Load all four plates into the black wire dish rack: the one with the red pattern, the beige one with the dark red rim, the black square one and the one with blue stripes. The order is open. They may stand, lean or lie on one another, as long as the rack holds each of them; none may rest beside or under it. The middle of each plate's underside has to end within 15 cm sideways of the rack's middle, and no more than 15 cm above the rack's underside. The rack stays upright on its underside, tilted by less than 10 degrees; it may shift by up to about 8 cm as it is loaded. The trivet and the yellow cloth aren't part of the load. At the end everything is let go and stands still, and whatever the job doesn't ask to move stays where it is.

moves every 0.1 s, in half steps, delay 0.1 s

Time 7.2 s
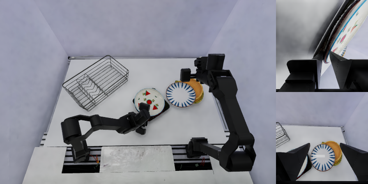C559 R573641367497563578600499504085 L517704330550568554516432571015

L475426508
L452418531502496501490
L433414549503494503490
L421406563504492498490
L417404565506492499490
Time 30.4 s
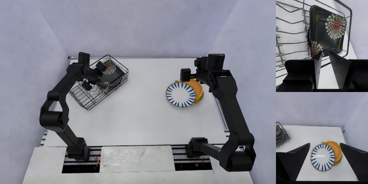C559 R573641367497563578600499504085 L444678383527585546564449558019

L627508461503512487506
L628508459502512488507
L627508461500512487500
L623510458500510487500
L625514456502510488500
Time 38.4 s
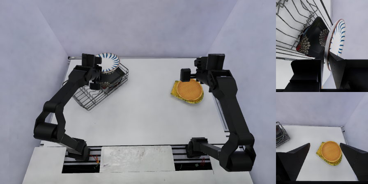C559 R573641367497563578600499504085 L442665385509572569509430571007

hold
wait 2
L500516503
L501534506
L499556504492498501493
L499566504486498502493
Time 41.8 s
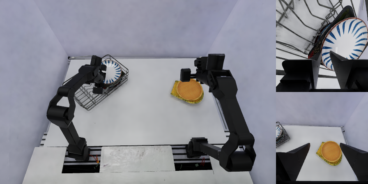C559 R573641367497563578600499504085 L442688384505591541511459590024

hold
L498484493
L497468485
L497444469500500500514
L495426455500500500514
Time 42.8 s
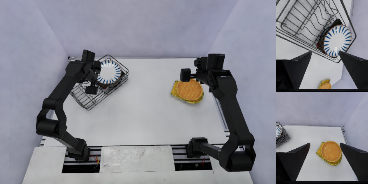C559 R573641367497563578600499504085 L440667371505591541511458590083

L501494493
hold
hold
hold
hold
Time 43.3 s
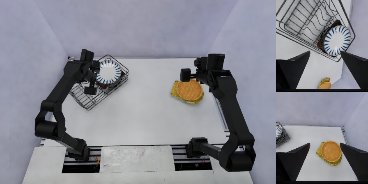C559 R573641367497563578600499504085 L440665370505591542511458590086

hold
hold
hold
hold
hold
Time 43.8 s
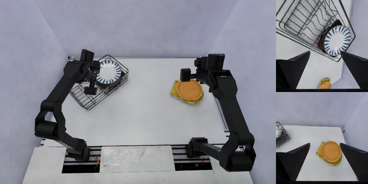C559 R573641367497563578600499504085 L440665369505591542511458590086

hold
hold
hold
hold
hold
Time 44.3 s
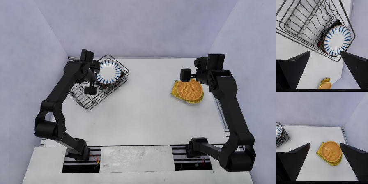C559 R573641367497563578600499504085 L440665369505591542511458590086

done
